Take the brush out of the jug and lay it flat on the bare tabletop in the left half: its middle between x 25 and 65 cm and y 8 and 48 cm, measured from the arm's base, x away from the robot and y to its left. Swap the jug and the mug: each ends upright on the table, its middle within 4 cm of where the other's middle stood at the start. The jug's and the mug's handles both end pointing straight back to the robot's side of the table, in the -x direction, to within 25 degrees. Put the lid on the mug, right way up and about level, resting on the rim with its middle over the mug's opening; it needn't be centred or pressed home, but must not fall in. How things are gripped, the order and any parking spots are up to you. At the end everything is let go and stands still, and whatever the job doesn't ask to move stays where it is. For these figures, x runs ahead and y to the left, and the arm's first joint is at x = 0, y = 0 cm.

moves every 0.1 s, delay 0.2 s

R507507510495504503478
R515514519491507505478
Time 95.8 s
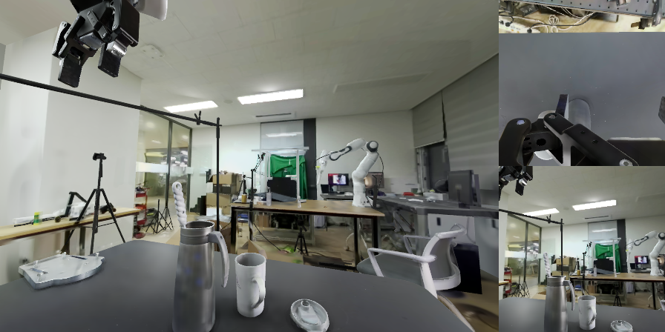C496 R443468310496600493406499535089e403408204

R522519529486511508481
R528522537482514511491
R523515531485512510500
R522514533484513512500
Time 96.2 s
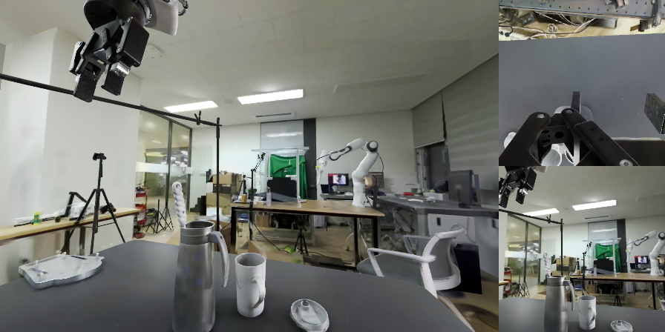C496 R445472313492599486408498540067e406405212

R521512533484514513500
R521512535483516515500
R523514537482517516500
R524516538482517517500
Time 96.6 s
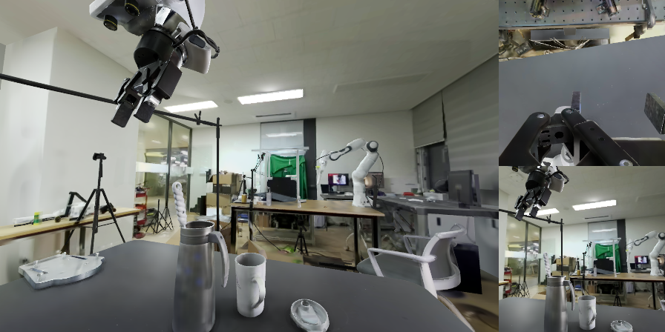C496 R452479321480594473414496551067e416401233

R524516539482517518500
R524516540483517519500
R524516540484517519500
R524516540485517519500
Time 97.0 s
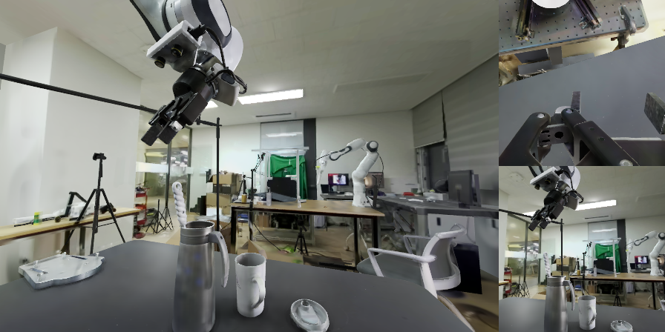C496 R458486329460584463424492564067e428403254

R524517540486516520500
R524518540487516520500
R525519540487516521500
R525521539489515520500
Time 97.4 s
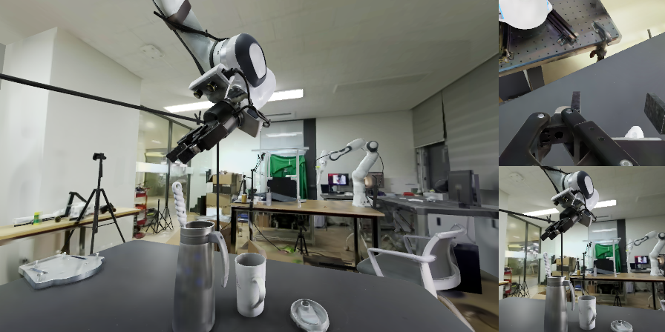C496 R464493340436567461439488578067e444416275

R523520536490513519500
R520517531492511516500
R515514525494508512500
R510510520496506509500
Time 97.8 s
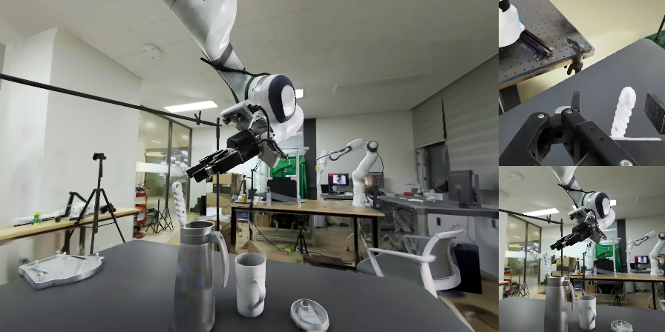C496 R469501348421551465452486587067e456429286

R506506516497505507500
R503502513497504506500
R502500511498504505500
R502499509498504505500
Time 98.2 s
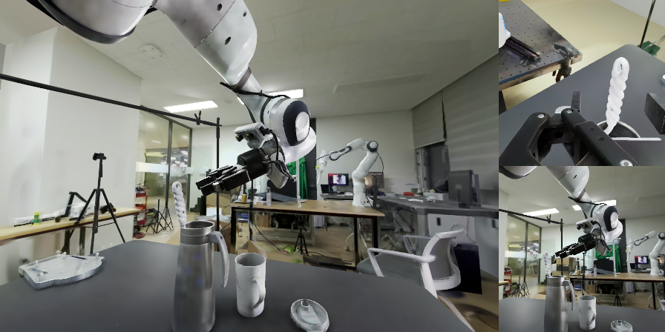C496 R472507352415542468459485590067e463441291

R502499508498504505500
R502500508498504505500
R502499508498503505500
R502497506498503504500
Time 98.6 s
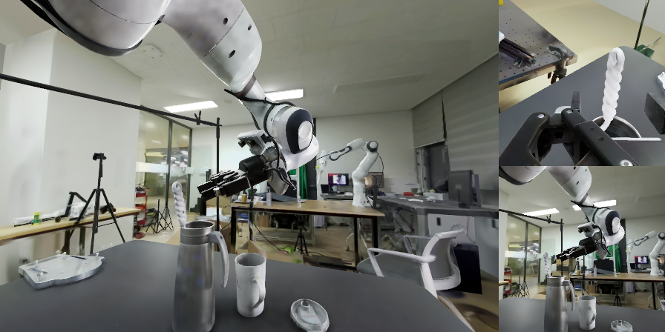C496 R472510354413539470462484591067e465444292

R502495505498502503500
R502492504499502502500
R501491504
R501490504
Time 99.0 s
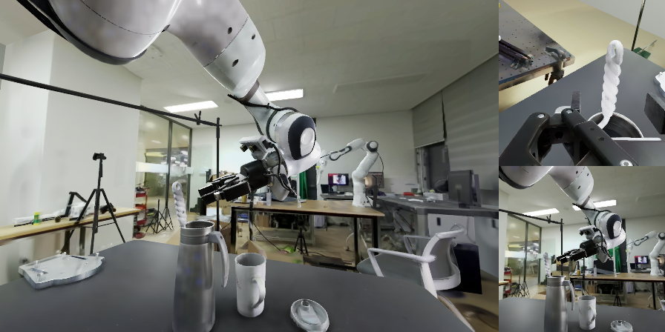C496 R472512355412537471463484592067e466447292

R501490504
R500491503
R500491503
R500491503
R500491503
R500491503
R500491503
R500491503
R501493502
R501495501
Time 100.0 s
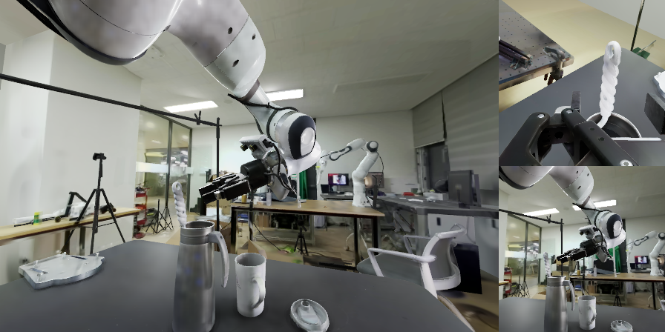C496 R472511355411536471464484592067e466447292

R501498501
hold
hold
hold
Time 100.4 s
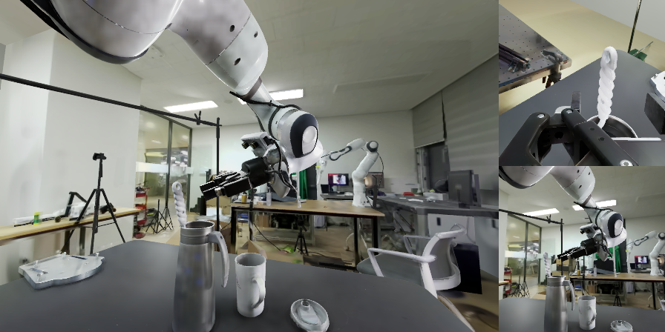C496 R473509356411535472465484592067e467447292

R489505497
R480509494
R478509493
R475510492501500498500
R475508491502500497500
R477505490503500497500
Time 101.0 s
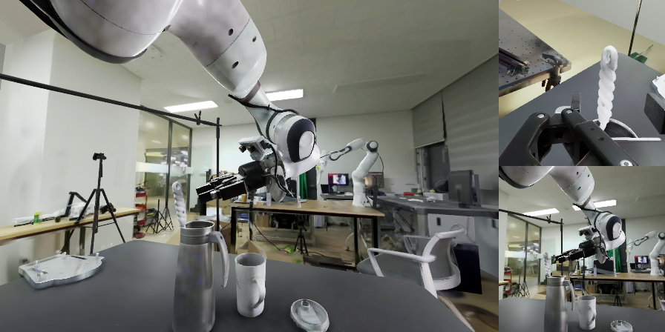C496 R470511355410533471465485593067e466447292

R479504489503499497500
R482504488503499497500
R485505488503499497500
R486505488504499496500
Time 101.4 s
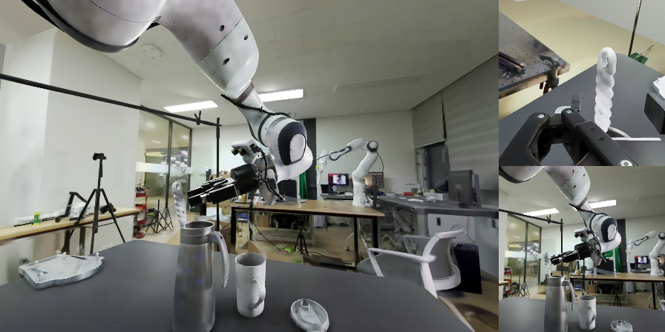C496 R464513355410533471465486593067e463443292

R487506488504499496500
R487505488503499496500
R489504488503499496500
R492504489503499496500
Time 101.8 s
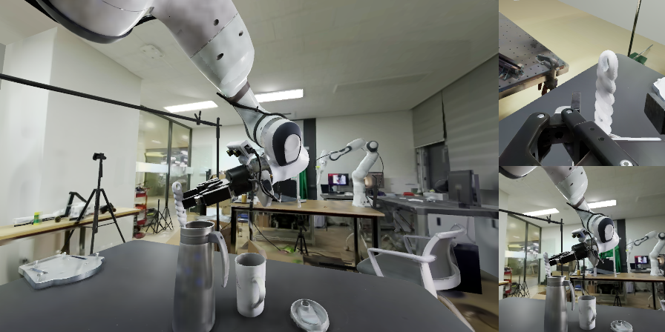C496 R461514354410533472466485593067e462440291

R495503490503499496500
R496503491503499497500
R497503491503498497500
R497503491503498497500
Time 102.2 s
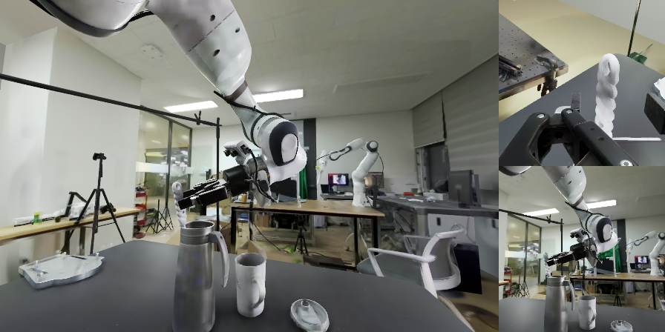C496 R460514354410533472466486593067e461438291

R497503491503498497500
R497503491503498497500
R497503491503498497500
R497503491503499497500
R497503492503499496500
R498502492501499497500
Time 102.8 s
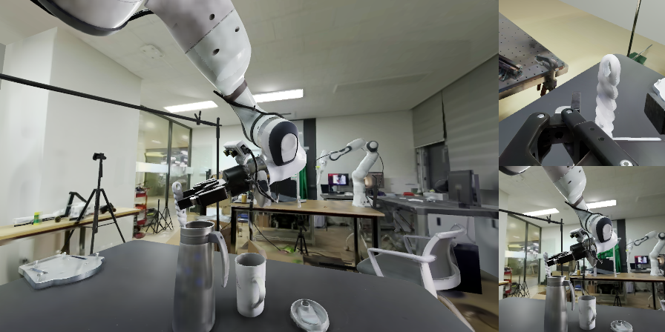C496 R460514354410534472466485593067e460438290

R498503493
R499504493
R499505494
R499505494
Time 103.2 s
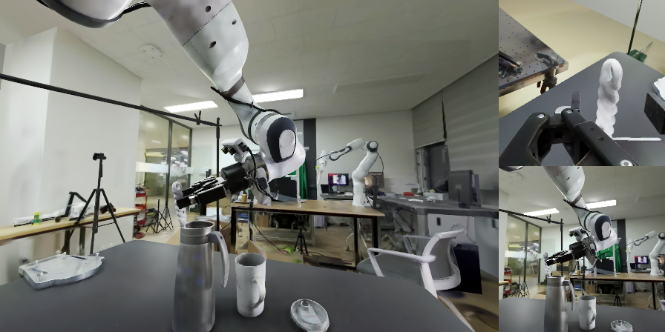C496 R459513353411536473465484592067e459436289

R500505494
R499504495
R500503496
R500502496
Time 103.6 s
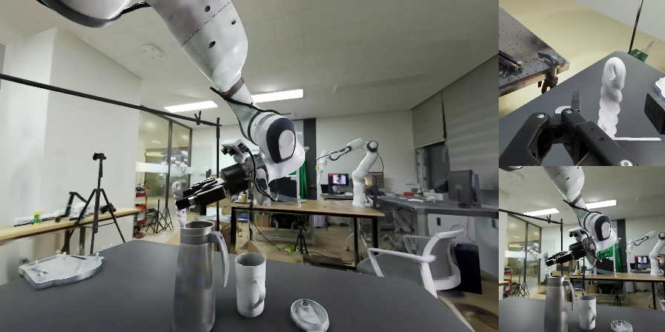C496 R459514353411536472465484592067e459436289

R500502496
R500502496
R500502496
R500502497
R500502497
R499501498
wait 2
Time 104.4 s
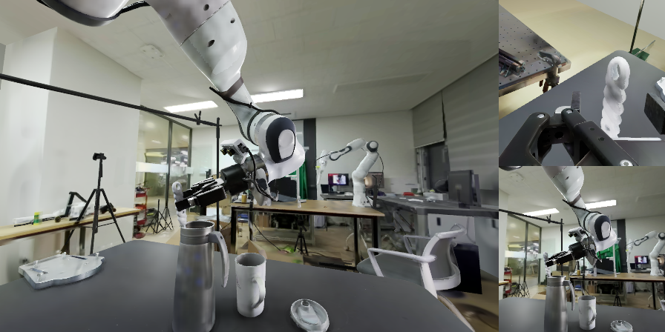C496 R459514352411537472465484592067e459435289

hold
hold
R500501500500500500460
R500501500500500500460
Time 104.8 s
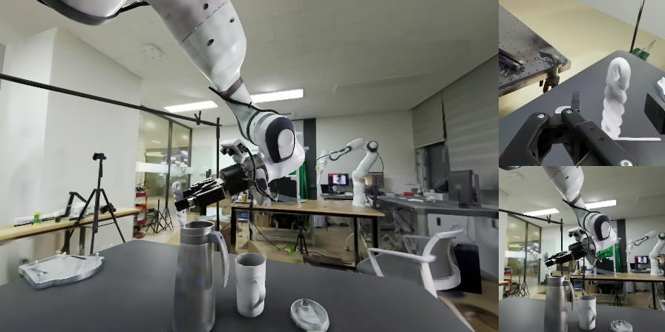C496 R459514352411537472464484592067e459435289

R500500500500500500460
R500500500500500500460
R500500500500500500460
R500500500500500500466
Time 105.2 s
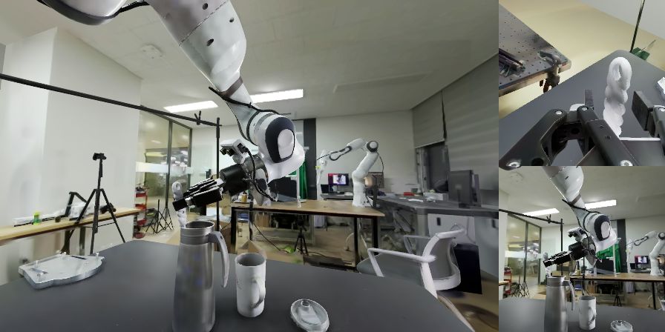C496 R459515352411537472464484592039e458435289

R500500500500500500475
R500500500500500500479
R500500500500500500479
R500500500500500500479
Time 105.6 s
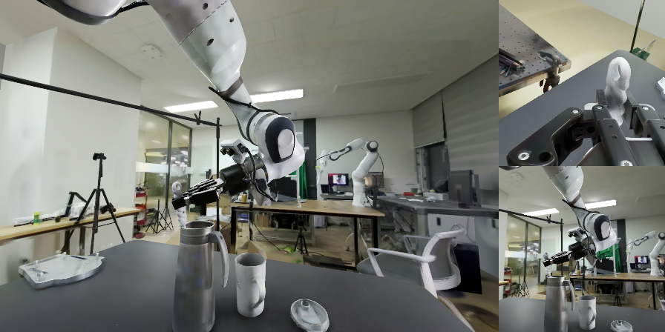C496 R459515351411537472464484592021e458435289

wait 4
R500489500
R500478500
R500459500
R500443499
R500428500
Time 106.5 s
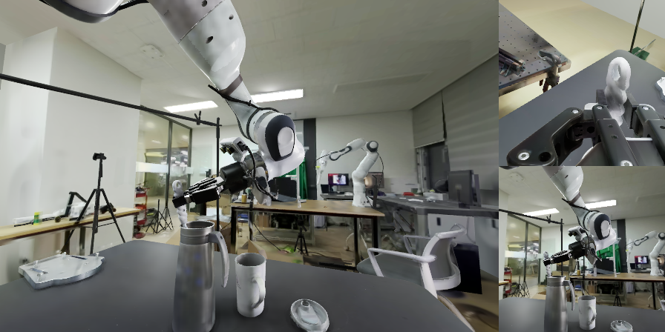C496 R459513352412538472464484592021e458434289

R500419501
R501415503
R501415503498502502490
R502416503498502502490
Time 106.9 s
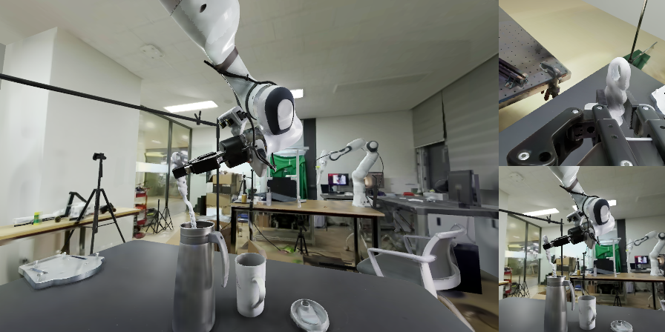C496 R459494351413539471462483591021e455428285

R503417503498502503490
R504417503498502503490
R505418503497501503490
R493425504498501499490
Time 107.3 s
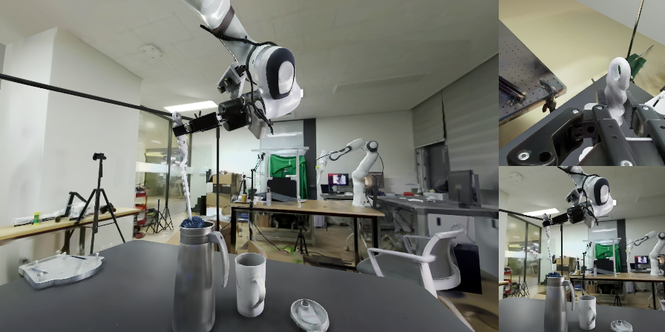C496 R458470351413540472463483591021e453423281

R482432506499501495490
R468457506500501493490
R459477506501501491490
R453496507501501491490
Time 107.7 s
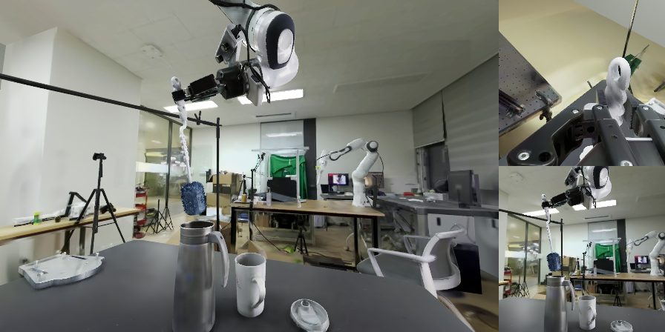C496 R454448352414544474464483592021e451420278

R463504505499502493490
R463512502499502493490
R463517502500503493490
R459520502500503491490
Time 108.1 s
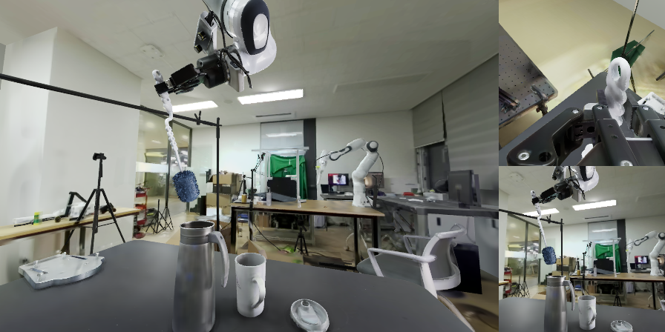C496 R443446355418552475462483591021e443414274

R466515500500503493490
R464515499501502492490
R462516500501503491490
R458519501501503489490
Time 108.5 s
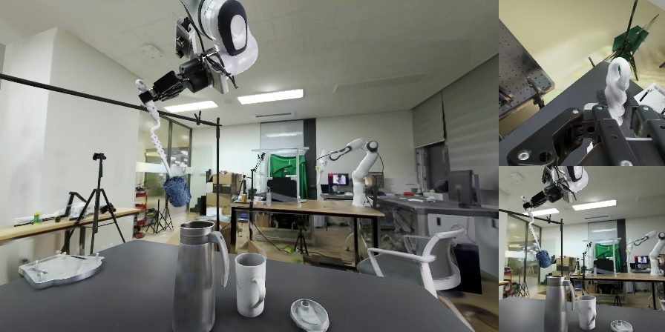C496 R433452357422559477461485591021e436409269

R466515500500503491490
R465517501500503490490
R465519502501504490490
R462523504502504488490
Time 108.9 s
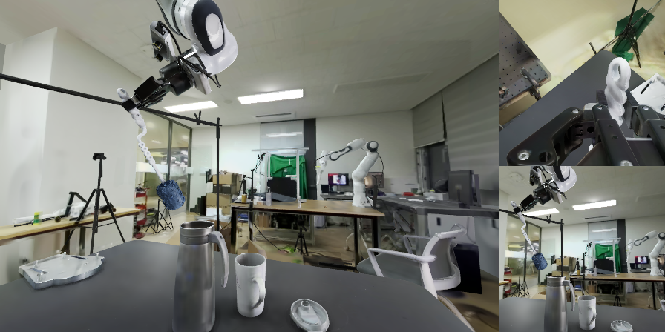C496 R423457358428567479460486591021e430406263

R469518502501504491490
R470521501501504490490
R471524502501504489490
R468529503502505488490
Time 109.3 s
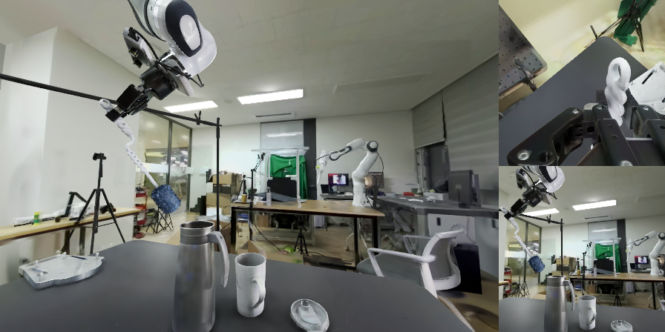C496 R413463359436574482460487591021e424403258

R473523503501504490490
R474525502501504490490
R475528503501504489490
R474533504502505487490
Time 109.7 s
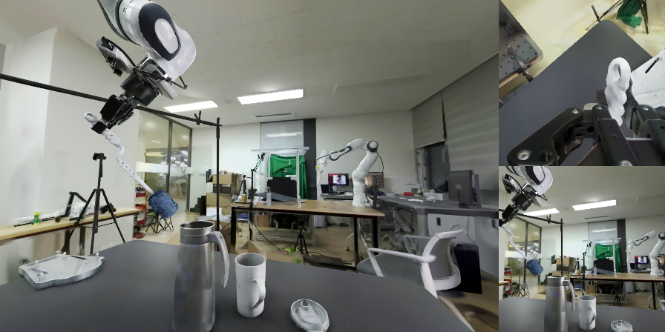C496 R404472360444581486460488591021e420402253

R478526503501504490490
R478528503501504490490
R480530504502504489490
R480536505502505488490
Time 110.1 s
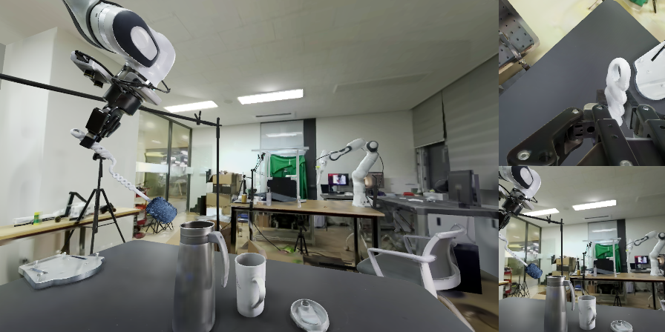C496 R398481361453588489460490591021e417401251

R482528503501504490490
R482530503502504490490
R484532504502504489490
R483537505503505488490
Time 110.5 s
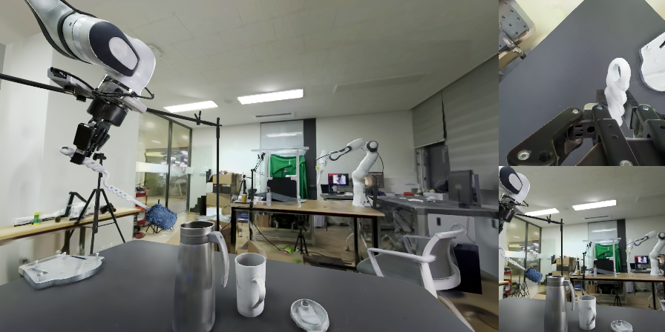C496 R393492361463593492460492591021e415401250

R485529504502504491490
R485531504502504491490
R486535506502505490490
R486541508502505489490
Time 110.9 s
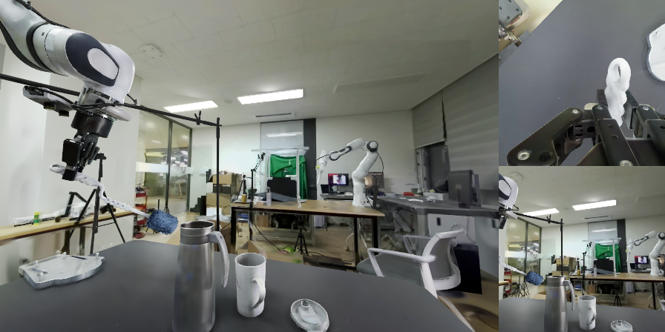C496 R389503361475597496460493591021e414401250

R486534508501504492490
R485537508501504492490
R486539509501505491490
R486545510502505490490
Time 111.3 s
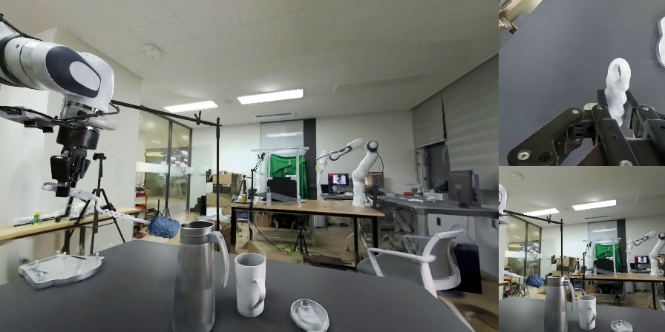C496 R387513361486599500460495592021e413402252

R486536509501505493490
R486538509501505493490
R488540509502505493490
R488546510502505491490
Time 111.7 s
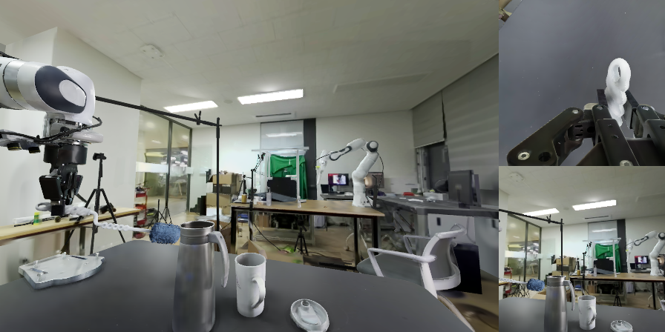C496 R385525361498600503461497592021e412403258

R487538508501505494490
R487540508501505494490
R489542510502505493490
R491547511502505492490
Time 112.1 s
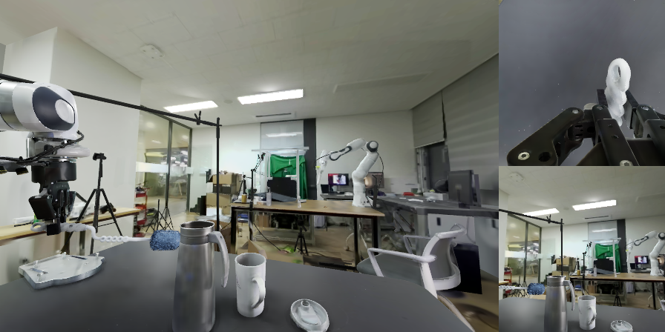C496 R383535361507600505461498592021e412405264

R492539510501505494490
R492542511501506495490
R494543513502506494490
R494548515503506492490
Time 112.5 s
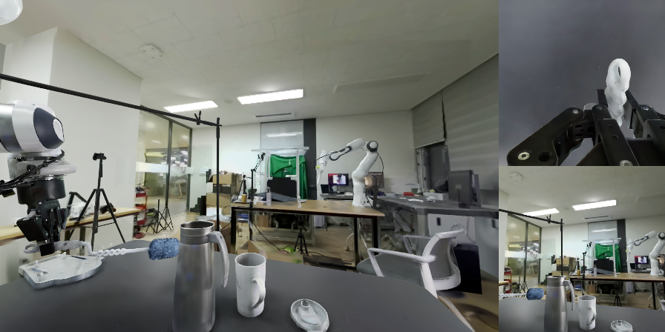C496 R382547360516598507461499592021e411409272

R494540514502505494490
R493543514502505495490
R494545515502505496490
R496547515502506495490
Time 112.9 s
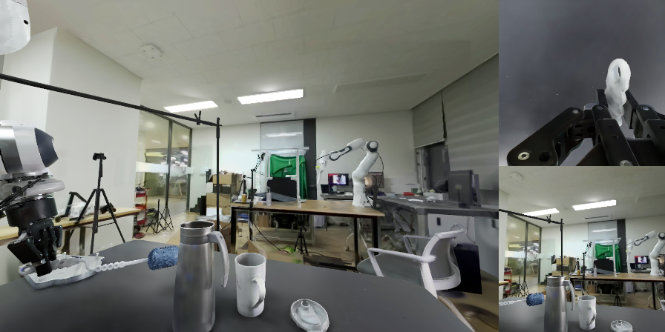C496 R382558360523597509462500593021e408413280

R496540515501505497490
R495537515501505498490
R496532515501505499490
R497529515502505500490
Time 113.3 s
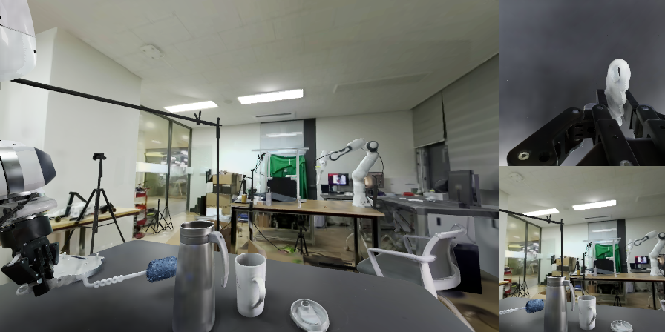C496 R382568360528596510463501593021e405419287

R497527514501505500490
R497522513501504500490
R497520513501504500490
R496518512502504500490
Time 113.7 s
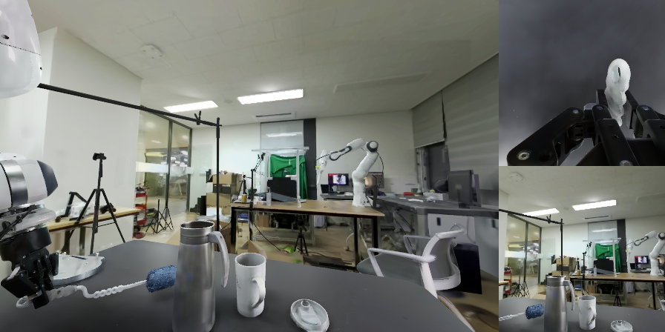C496 R382575361528595510463501593021e404423291

R497518512502504500490
R497518511501504500490
R497518511501504500490
R497516512501505500490
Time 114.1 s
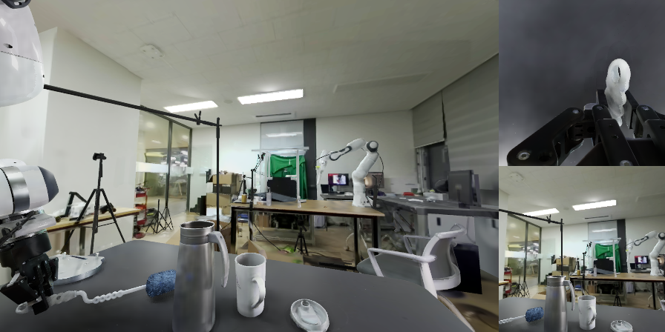C496 R382578361528595510463501593021e403425293

R497514512501505500490
R497511512501504500490
R498510511501504500490
R498509511501504500490
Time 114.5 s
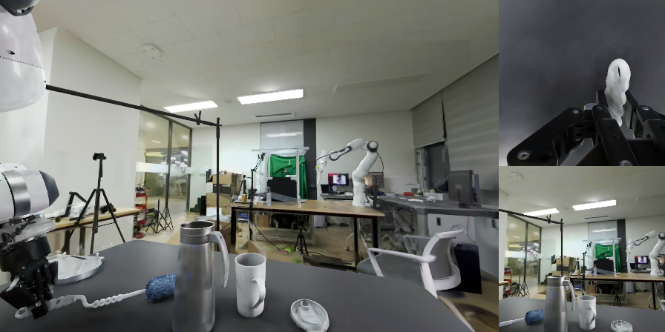C496 R381580361528595510463501593021e402427294

R498508511501504500490
R498508511501504500490
R498508510501504500490
R498508510501504500490
R498508510501504500490
R498508510501504500490
R498508510501504500490
R498508509501503500490
R499507506
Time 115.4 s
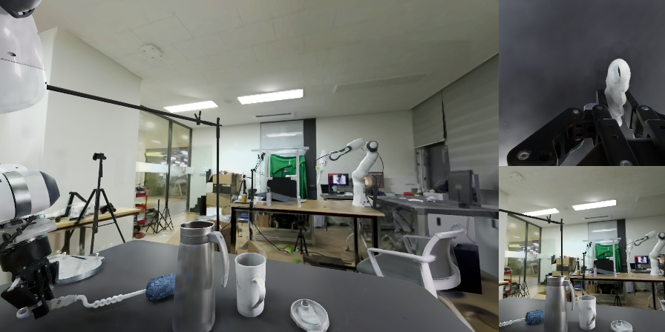C496 R381581362528595510464501593021e402427295

R500505503
R501502501
hold
hold
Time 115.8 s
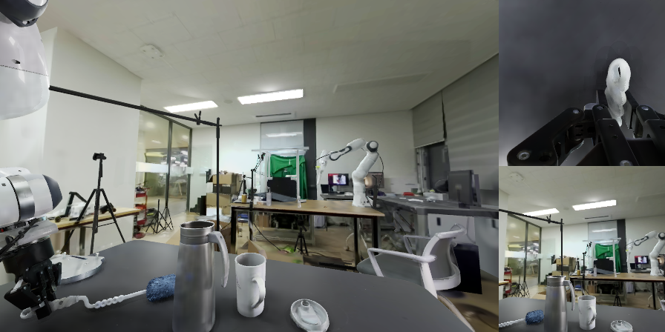C496 R381583364528596510466500594021e402429297

hold
hold
R501500500500501499525
R501500500500501499525
R501500500500500499525
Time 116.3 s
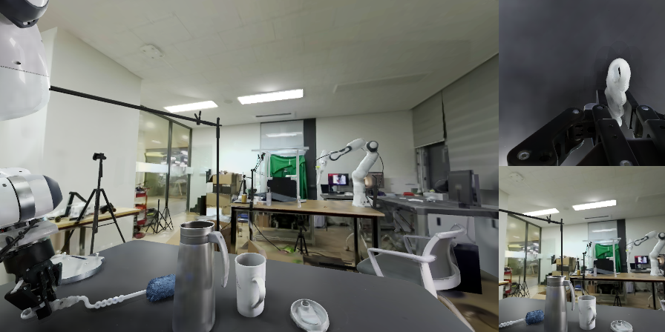C496 R381583364528596510466500594020e402429297

R501500499500500499516
R500500499500500499507
hold
hold
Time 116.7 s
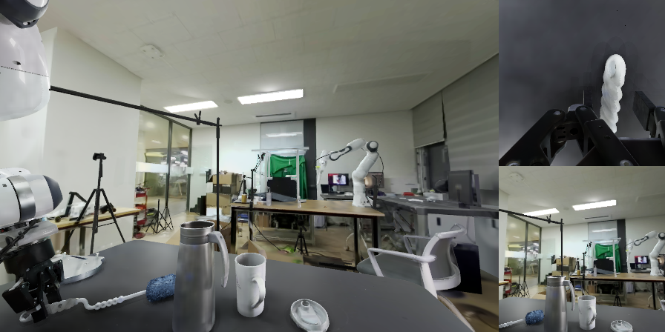C496 R381583364528595510467500594046e402429297

hold
hold
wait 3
R497486499
R493473498500499500500
